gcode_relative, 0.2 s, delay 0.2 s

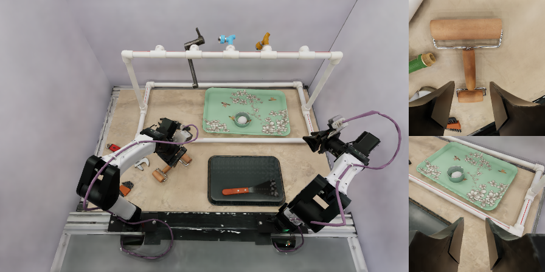R 304 -414 215, 84 48 -25, 50 -86 0, 34. L 261 165 76, 22 -21 -95, -69 -72 0, 56. Camera -164 -8 998, 51 2 -86, 1 -100 -2

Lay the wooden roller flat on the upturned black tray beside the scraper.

T1 G91 G1 X0.0 Y0.0 Z0.0 A0.0 B0.0 C0.0 S33.5
T2 G91 G1 X-0.2 Y0.3 Z-0.4 A0.0 B0.0 C0.0 S57.2
